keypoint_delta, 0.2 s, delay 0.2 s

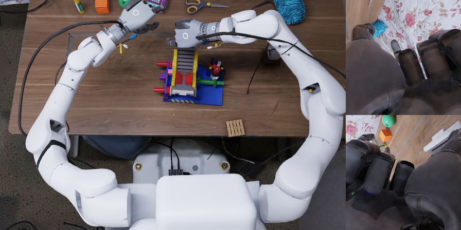R 45 1026 604, 0 79 62, 99 11 -13, 88, tips -69 -120 231, -70 -224 229, -25 -142 130, -7 -151 124, 12 -154 121. L -50 1017 687, 36 74 56, 39 -67 63, 36, tips -55 142 227, -55 188 228, -20 146 129, -1 148 123, 18 153 118. Camera 1279, 0 96 29, 100 0 0

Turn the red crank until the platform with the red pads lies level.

R502486506496496493455531464t502494501i503508502 L500500500502497503498503497t500500500i500500500
